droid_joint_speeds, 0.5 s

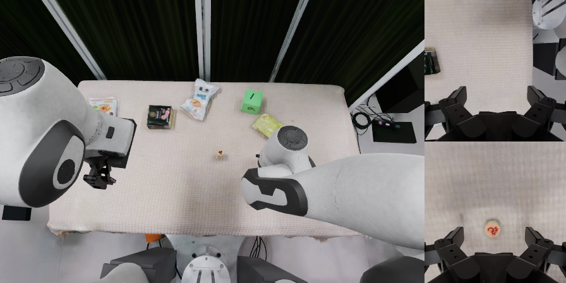R joints 5 13 7 -152 -6 164 64, 408 -160 26, 0 0 -100, -100 4 0, 85. L joints 0 -41 0 -154 0 112 45, 323 251 296, -3 0 -100, -100 1 3, 85. Camera 189 12 841, 36 2 -93, 10 -100 2

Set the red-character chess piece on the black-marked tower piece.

[0.00, 0.00, 0.00, 0.00, 0.00, 0.00, 0.00, 0.00, 0.00, 0.00, 0.00, 0.00, 0.00, 0.00, 0.00, 0.00]
